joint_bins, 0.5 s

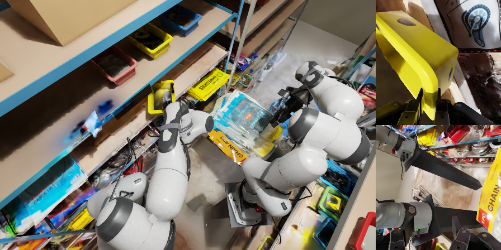R joints -68 11 32 -114 12 76 -94, 328 -463 300, -42 65 -63, 66 -26 -71, 60. L joints 26 -41 -68 -145 26 128 14, 425 136 344, 56 63 -54, -67 -5 -74, 19. Camera -118 21 1198, 46 -2 -89, -6 -100 -1

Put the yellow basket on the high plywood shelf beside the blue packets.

122 132 123 127 93 128 97 175 120 119 146 109 123 119 126 0
